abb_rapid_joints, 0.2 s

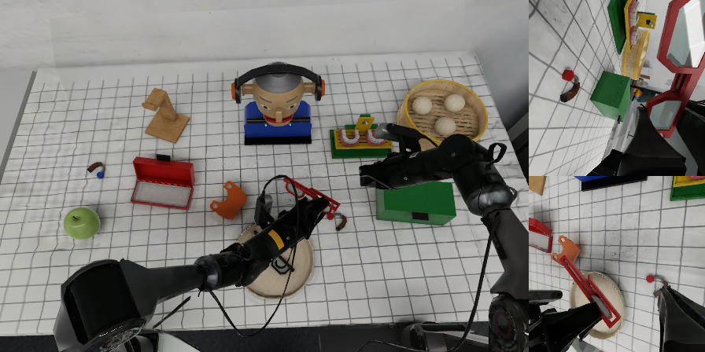R joints -1 85 -62 33 61 -15, 316 -205 175, 24 46 -86, 7 -89 -46, 0. L joints -60 103 -47 -16 -34 -85, 268 -105 145, 58 -75 -33, 30 -18 94, 31. Camera 4 3 857, 44 1 -90, -3 -100 -3
T_ROB_R: MoveAbsJ [-1.4,84.7,-62.2,32.6,61.0,-15.4], vmax, fine, tool0;
T_ROB_R: g_MoveTo 0.0;
T_ROB_L: MoveAbsJ [-60.1,102.7,-47.0,-15.8,-34.3,-85.4], vmax, fine, tool0;
T_ROB_L: g_MoveTo 31.3;

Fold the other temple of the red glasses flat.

T_ROB_R: MoveAbsJ [-1.2,83.5,-62.1,32.2,60.9,-14.5], vmax, fine, tool0;
T_ROB_L: MoveAbsJ [-55.6,97.9,-44.9,-15.8,-23.8,-87.3], vmax, fine, tool0;
T_ROB_L: g_MoveTo 24.9;
